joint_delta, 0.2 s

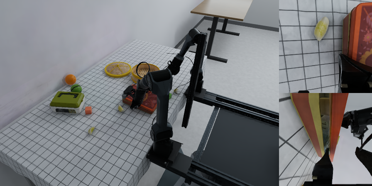R joints 34 92 -20 -27 -45 -91, 249 -34 90, 54 77 -34, 1 40 92, 73. L joints -42 94 -45 14 26 -52, 255 98 30, 30 -14 -94, -7 -99 12, 0. Camera -213 932 875, 37 -70 -61, -88 -47 1

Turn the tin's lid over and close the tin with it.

R461477517445495525501 L496501490492498505500
